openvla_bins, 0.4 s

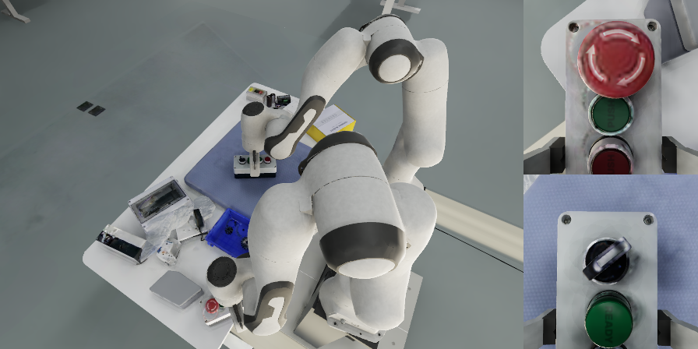R -29 -48 1127, -1 58 81, -3 -81 58, 71. L -89 386 866, 1 58 81, -39 -75 54, 70. Camera 995, 0 -58 -82

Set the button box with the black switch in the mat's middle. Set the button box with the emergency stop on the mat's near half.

128 126 124 128 128 128 208 128 125 125 128 128 128 207
